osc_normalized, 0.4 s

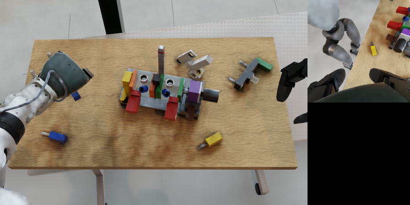R 278 -220 248, -34 59 -74, 92 36 -13, 41, tips -28 52 125, -26 100 122, -53 37 50. L 387 214 129, 21 12 -97, 60 -80 3, 13, tips 16 70 117, 19 92 115, 49 35 46. Camera 1 3 803, 46 3 -89, 1 -100 -3

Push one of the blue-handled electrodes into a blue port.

[0.000, 0.000, 0.000, 0.000, 0.000, 0.000, 0.06, 0.000, 0.000, 0.000, 0.000, 0.000, 0.000, 0.000, 0.000, 0.000, -0.173, -0.473, 0.279, -0.300, 0.198, -0.037, 1.00, 0.000, 0.000, 0.000, 0.000, 0.000, 0.000, 0.000, 0.000, 0.000]
